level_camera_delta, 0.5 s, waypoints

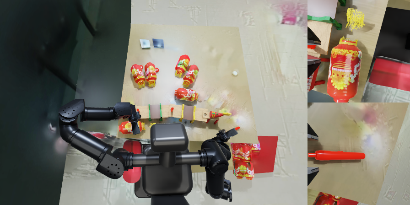R 597 1262 148, 64 71 29, 44 -3 -90, 44. L -143 1086 234, 0 100 0, -98 0 -22, 25. Camera 1326, -1 95 32, 100 1 0

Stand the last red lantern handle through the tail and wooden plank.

R532542509504505500500 L500500500500500500501
